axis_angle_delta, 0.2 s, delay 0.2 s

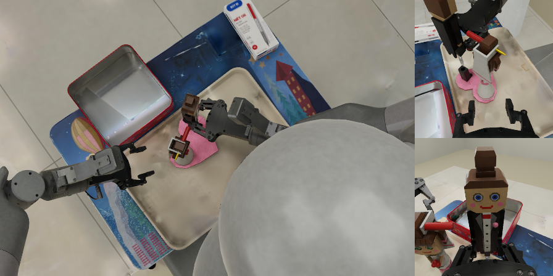R 308 -33 155, 79 57 -24, 58 -81 0, 27. L 286 114 156, -23 -79 -57, -96 28 0, 48. Camera 107 74 1241, 13 -9 -99, -59 -81 0

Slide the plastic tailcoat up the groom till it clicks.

right position: 0.1 0.1 -0.5; rotation: 0.39 -0.91 -0.15 2.7; gripper: 2.1
left gripper: 4.8
